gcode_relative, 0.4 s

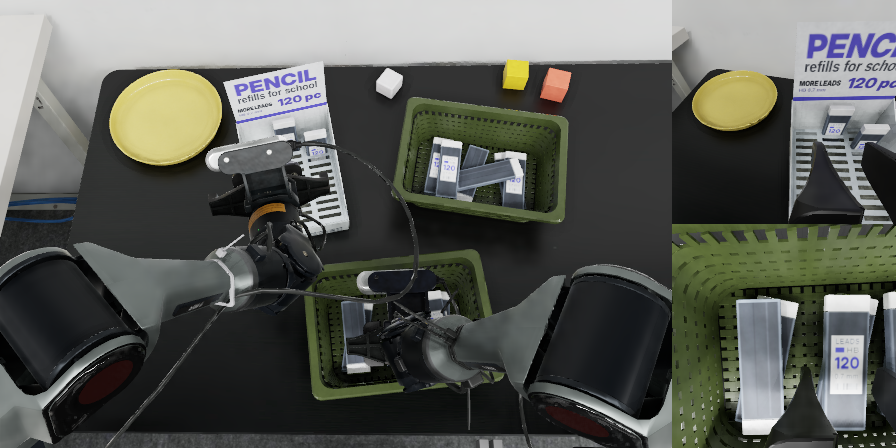R 200 -59 27, 29 2 -96, 2 -100 -2, 48. L 400 107 165, 86 15 -48, 17 -99 -1, 31. Camera -3 0 847, 42 2 -91, -2 -100 -4

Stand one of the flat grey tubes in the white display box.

T1 G91 G1 X0.2 Y0.0 Z-0.3 A0.0 B0.0 C0.0 S47.6
T2 G91 G1 X0.0 Y0.0 Z0.0 A0.0 B0.0 C0.0 S29.8
